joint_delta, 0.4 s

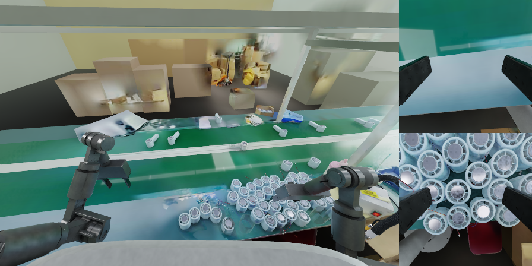R joints 121 -71 -82 -115 22 130 1, 409 -419 129, 30 2 -95, 2 -100 -2, 94. L joints -119 -88 103 -109 -12 135 -21, 477 427 138, 1 -1 -100, 3 -100 1, 94. Torso joints 257. Base. Camera 55 -1 783, 81 0 -58, 0 -100 0

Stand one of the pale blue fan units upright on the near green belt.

B519497517
